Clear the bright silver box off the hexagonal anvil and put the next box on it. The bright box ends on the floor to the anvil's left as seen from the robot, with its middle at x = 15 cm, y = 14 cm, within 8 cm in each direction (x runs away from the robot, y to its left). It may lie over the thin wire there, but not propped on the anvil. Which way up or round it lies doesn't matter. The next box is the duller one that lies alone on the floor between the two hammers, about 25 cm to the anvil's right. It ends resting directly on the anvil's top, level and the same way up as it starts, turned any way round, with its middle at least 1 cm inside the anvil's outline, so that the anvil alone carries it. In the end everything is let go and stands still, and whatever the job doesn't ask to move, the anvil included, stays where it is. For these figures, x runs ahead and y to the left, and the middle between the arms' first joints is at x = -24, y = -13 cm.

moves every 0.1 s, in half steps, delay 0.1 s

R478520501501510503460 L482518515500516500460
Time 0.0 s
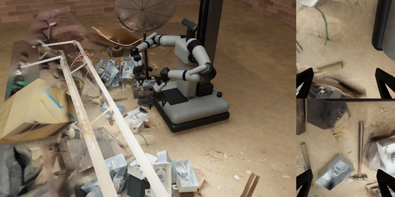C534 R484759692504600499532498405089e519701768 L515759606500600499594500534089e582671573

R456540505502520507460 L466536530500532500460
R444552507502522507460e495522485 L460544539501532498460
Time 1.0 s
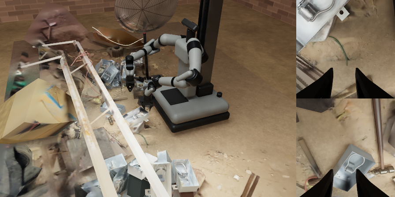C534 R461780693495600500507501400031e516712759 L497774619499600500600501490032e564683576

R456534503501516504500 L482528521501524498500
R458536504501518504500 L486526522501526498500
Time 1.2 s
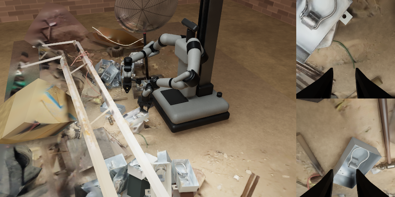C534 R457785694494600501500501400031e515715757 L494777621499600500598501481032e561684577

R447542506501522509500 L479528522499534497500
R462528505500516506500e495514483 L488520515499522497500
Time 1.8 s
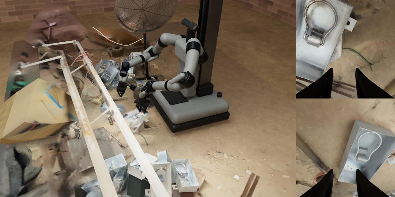C534 R443795695486599504480501402031e514722749 L489784626499600500587500450032e555688580

R477522500499514504500 L491512512501520498500
R476518506501514504500 L489506507500518500500
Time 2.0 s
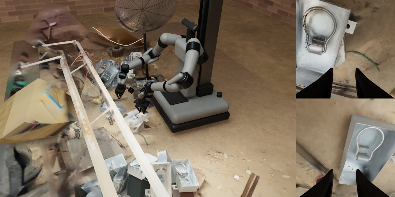C534 R442799694486599504475501403031e514724747 L488785627500600500582500443032e553689581

R471518509502516507500 L492508505500524500500
R476520508502516505500 L492508505500522500500
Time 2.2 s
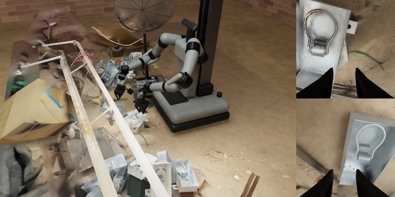C534 R439800694484599505471500404031e514726745 L488786627501600500577499436032e552690582

R483512507501512504500 L492504505499514502500
R485508507501510504500 L492502504499512502500
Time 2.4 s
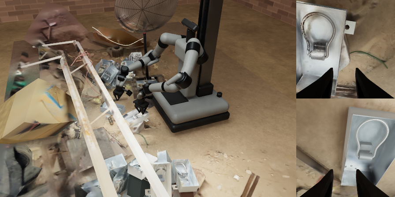C534 R438802694483598506467500405031e514727743 L488787628501600500574499432032e551690583

R483508511501510504500 L493502502500512500500
R486512510501510503500 L491500501499510502500
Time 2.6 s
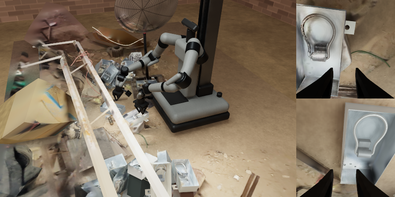C534 R436802694482598506465499406031e514727742 L488788628502600500570499429032e551690583

R488510509501510503500 L490498503499510502500
R488508509501508503500 L494500504501510503500
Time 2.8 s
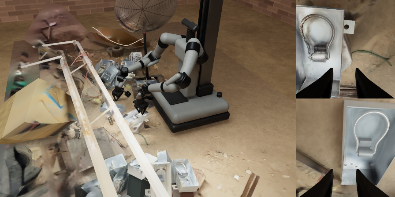C534 R436803694481598507462499407031e514728742 L487788629502600500568498427032e550690583

R488506509501508503500 L492500504501508503500
R488508510503508503500 L493500502500508500500
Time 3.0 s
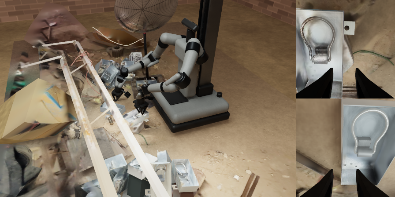C534 R435804694481598507461499408031e514728741 L487788629501600500566499425032e550691584

R490504509501506503500 L491500501499508502500
R495504509 L494498500
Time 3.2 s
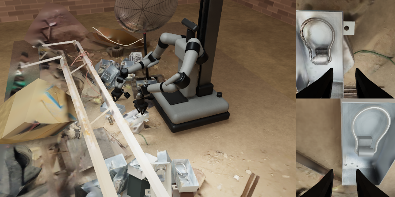C534 R434804694481598507460499408031e513729740 L487788629502600500564499423032e549691584

R494502511 L496498501
R494500511
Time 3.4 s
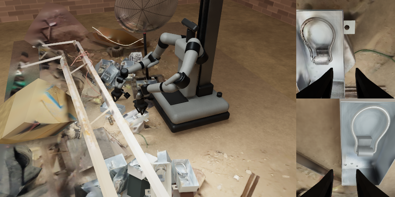C534 R434805694481598507459499409031e513729740 L487788629501600500563499423032e549691584

R497500509
R497500509
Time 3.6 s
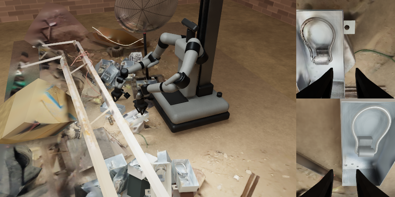C534 R434805694481598507459499409031e513729740 L487788629501600500563499423032e549691584

R497500508
R498500506
